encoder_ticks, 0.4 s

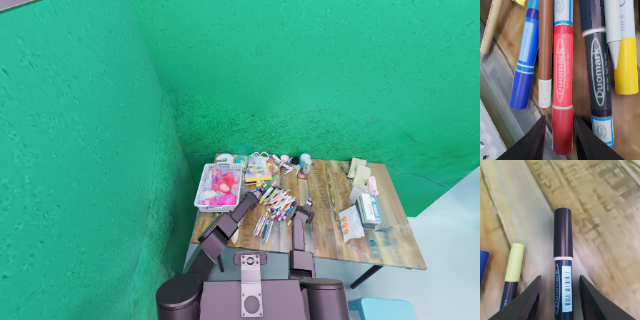R joints -22 2 -7 -73 3 -26 54, 533 -344 13, 55 -38 -74, -56 -83 0, 36. L joints 51 7 -48 38 6 -8 -59, 618 -19 20, 49 4 -87, -66 -63 -41, 28. Camera -128 11 1171, 69 1 -73, -1 -100 -3
1798,2071,1964,1213,2087,1746,2663,36,2626,2128,1498,2476,2119,1961,1376,28

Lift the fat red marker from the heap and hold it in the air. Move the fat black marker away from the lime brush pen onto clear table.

1798,2071,1967,1214,2087,1745,2663,0,2626,2128,1498,2474,2119,1962,1376,0
